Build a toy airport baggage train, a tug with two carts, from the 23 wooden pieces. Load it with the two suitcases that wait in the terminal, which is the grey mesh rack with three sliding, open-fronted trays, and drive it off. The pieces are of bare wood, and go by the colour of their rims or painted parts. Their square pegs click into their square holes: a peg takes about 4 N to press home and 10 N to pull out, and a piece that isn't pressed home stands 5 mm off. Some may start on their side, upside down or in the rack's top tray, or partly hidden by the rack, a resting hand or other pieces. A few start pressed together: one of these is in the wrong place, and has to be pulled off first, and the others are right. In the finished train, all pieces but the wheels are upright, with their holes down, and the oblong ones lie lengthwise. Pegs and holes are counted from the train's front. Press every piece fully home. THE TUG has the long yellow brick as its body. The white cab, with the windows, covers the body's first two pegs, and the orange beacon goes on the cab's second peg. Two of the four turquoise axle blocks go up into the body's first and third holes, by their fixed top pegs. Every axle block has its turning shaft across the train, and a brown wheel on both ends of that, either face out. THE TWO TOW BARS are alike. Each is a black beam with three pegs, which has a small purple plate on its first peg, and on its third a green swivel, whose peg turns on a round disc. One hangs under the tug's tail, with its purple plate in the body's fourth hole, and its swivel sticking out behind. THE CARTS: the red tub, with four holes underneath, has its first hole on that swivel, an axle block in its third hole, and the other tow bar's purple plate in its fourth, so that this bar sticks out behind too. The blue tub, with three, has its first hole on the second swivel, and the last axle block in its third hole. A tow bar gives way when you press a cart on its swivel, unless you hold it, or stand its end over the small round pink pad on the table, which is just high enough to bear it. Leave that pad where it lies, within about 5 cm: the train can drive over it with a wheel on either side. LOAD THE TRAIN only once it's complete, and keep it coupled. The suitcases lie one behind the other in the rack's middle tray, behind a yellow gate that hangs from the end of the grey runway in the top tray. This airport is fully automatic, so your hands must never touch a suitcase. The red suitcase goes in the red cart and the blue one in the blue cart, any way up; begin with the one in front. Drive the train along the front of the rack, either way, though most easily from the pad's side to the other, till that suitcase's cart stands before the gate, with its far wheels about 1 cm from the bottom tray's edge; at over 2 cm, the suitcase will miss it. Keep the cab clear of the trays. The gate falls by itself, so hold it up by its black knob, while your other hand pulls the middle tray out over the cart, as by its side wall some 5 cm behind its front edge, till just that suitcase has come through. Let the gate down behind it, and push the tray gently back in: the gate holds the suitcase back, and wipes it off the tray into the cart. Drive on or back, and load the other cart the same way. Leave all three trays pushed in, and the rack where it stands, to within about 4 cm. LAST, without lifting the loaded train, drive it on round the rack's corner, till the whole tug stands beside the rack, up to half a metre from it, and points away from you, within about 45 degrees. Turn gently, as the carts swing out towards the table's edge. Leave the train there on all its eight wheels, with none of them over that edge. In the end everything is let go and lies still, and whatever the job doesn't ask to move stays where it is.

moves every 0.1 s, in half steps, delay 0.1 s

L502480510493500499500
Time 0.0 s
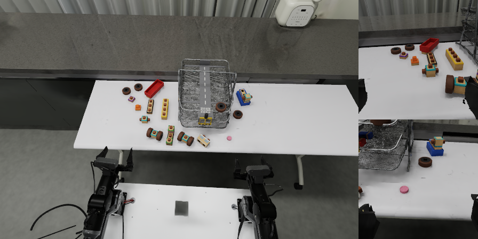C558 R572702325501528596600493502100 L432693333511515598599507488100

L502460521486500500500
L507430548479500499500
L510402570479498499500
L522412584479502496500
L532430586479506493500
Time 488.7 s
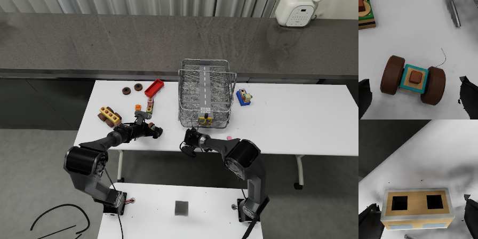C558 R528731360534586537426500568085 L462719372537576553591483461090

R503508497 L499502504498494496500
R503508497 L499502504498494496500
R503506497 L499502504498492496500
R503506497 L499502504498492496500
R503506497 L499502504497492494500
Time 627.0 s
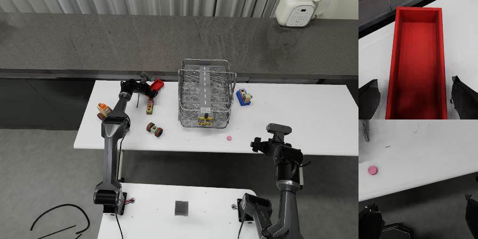C558 R587687332514584553597499476087 L455728442536579550581501441073

L501506499
L500506497
L501504499
L501504499
L501504499
L500504500
L504504504
L509502508
L507500507
L506498503
L501498501500500500465
L499498501500500500465
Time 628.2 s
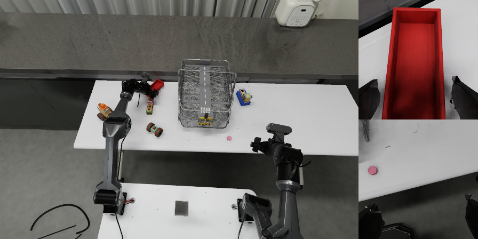C558 R587687332514584553597499476087 L456729443536579550581501441066

L499498501500500500479
L499498501500500500487
L499498501500500500487
L499500501500500500487
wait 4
L500486500503500500490
L500474500
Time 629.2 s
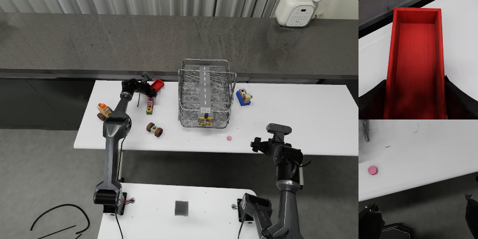C558 R587687332514584553597499476087 L456729443536579550581501441052

L496454499506498500490
L490434499507496498490
L476412494506484500490
L463398487503474500490
L448414476499464501490
L438434472499458501490
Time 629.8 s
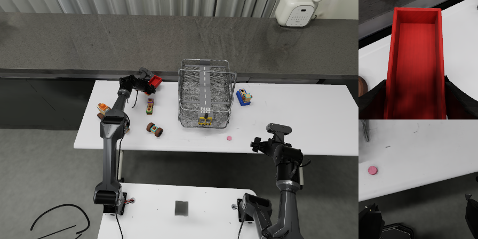C558 R587687332514584553597499476087 L454718440531579552585501448052

L430458464499456501490
L426472462503454500490
L431476459507456501490
L440476462510464501490
L451478470511472503490
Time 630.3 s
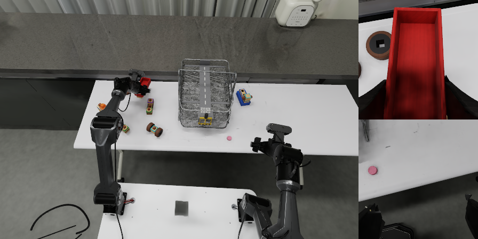C558 R587687332514584553597499476087 L442712430515583554597499475052

L458480480511478503490
L464484485511482503490
L470486488510486504490
L474488492510490504490
L476490494510492504490
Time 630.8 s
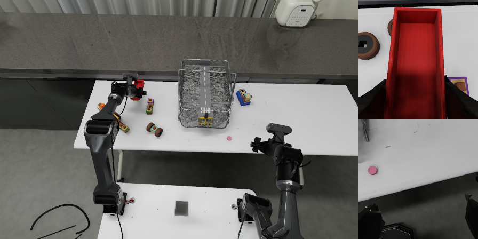C558 R587687332514584553597499476087 L437710423508582557599499488052

L477492495510494504490
L476492496509494505490
L477492498507494504490
L480492500507494504490
L483494506509496505490
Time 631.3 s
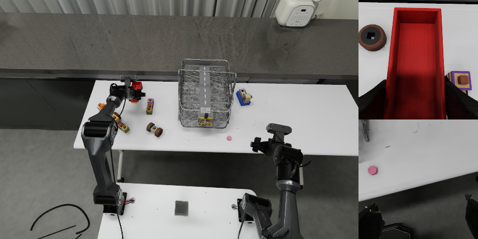C558 R587687332514584553597499476087 L435710420505581558600498493052

L485494510509498505490
L488496510509500505490
L488496510507502504490
L489496512507502504490
L489494512507502504490
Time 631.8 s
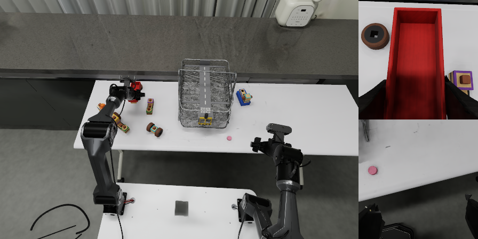C558 R587687332514584553597499476087 L434710420504581559600498495052

L490494510507500504490
L490494510507500504490
L490494510507500504490
L490496510506502506490
L490496510507500504490
L490496510507500504490
L490496510507500504490
L490496510506502506490
L490496510506502506490
L490496510506502506490
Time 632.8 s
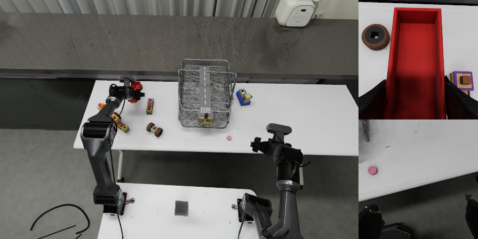C558 R587687332514584553597499476087 L434709420505581559600498495052

L492496509506500506490
L492496509506500506490
L492496509504502504490
L493498507504502504490
L495498509504502504490
L495498509
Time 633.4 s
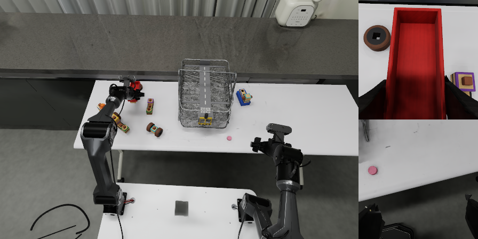C558 R587687332514584553597499476087 L434709420504580559600499495052

L495498509
L495498509
L495498509
L494498506
L494498506
L496500504
L496500504
L496500504
L507504504
L519508507
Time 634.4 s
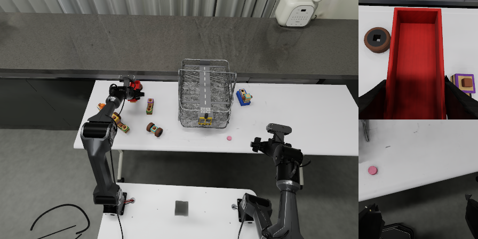C558 R587687332514584553597499476087 L434709420503580560600500495052

L527512509
L533516509503502500490
L530518509
L524516509
L516516507
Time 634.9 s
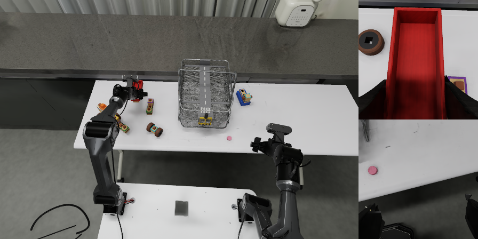C558 R587687332514584553597499476087 L438710421504579562600500495052

L516516507
L517514508
L520514508
L517512508
L510508507
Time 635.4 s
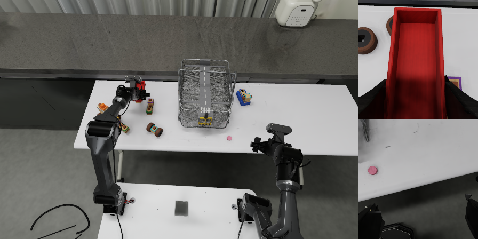C558 R587687332514584553597499476087 L441712422503579561600500495052

L506506506
L503506506
L503506506
L503506506
L503506506
L503506506
L504504504
L503502503
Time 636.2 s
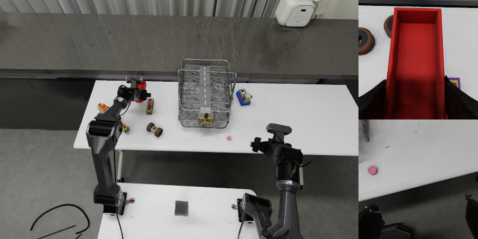C558 R587687332514584553597499476087 L442713422503579561600500494052

hold
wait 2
L514504508
L527506515
L542510520
L543512519
